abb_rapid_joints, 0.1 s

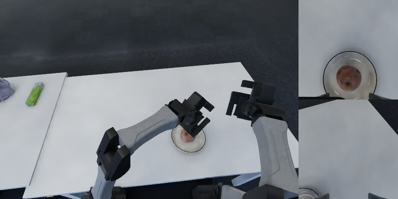R joints -19 73 71 -43 0 -1, 315 -358 221, 66 -23 -71, -32 -95 1, 72. L joints -54 116 107 -47 0 0, 287 -144 157, 33 -45 -83, -81 -59 0, 74. Camera -63 22 821, 62 2 -78, -1 -100 -3
T_ROB_R: MoveAbsJ [-18.9,73.3,70.8,-42.6,0.1,-0.5], vmax, fine, tool0;
T_ROB_R: g_MoveTo 72.4;
T_ROB_L: MoveAbsJ [-54.2,115.7,107.2,-47.3,-0.3,-0.2], vmax, fine, tool0;
T_ROB_L: g_MoveTo 74.0;

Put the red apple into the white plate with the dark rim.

T_ROB_L: MoveAbsJ [-54.2,116.4,106.7,-48.5,-0.1,-0.4], vmax, fine, tool0;
T_ROB_L: g_MoveTo 73.9;
